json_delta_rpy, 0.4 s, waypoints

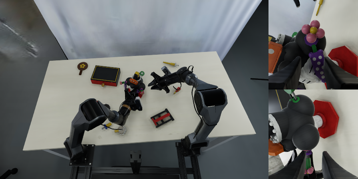R 346 -119 144, 18 69 -70, -36 -61 -70, 22. L 325 -21 107, 85 -47 -24, -39 -27 -88, 30. Camera -161 4 934, 53 -2 -85, -5 -100 -1

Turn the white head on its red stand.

{"right": {"position": {"x": 11.2, "y": -28.3, "z": 5.9}, "rotation": {"roll": 1.1, "pitch": 0.1, "yaw": -3.8}}, "left": {"position": {"x": -16.4, "y": 14.0, "z": 19.8}, "rotation": {"roll": -6.0, "pitch": 2.9, "yaw": 1.0}, "grip": 0.29}}
